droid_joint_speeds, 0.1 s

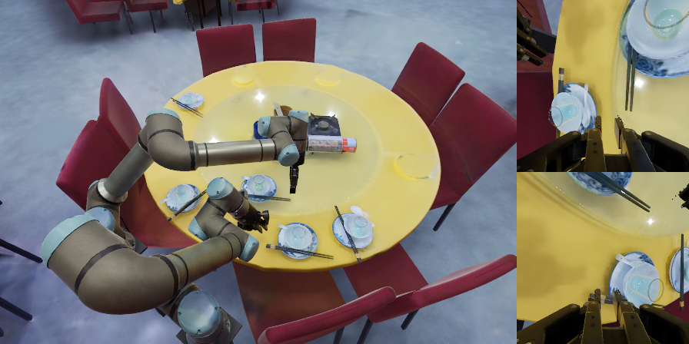R joints 91 -102 144 -152 -110 135, 377 -203 116, 32 -34 -89, 61 -65 46, 19. L joints 52 -43 53 -89 -118 25, 591 -204 138, -43 -26 -87, 74 45 -50, 20. Camera -96 -548 1127, 52 40 -76, 59 -80 -1

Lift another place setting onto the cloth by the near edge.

[-0.05, 0.06, 0.03, -0.12, 0.00, -0.01, 0.78, -0.01, 0.02, 0.00, -0.03, 0.00, -0.02, 0.77]
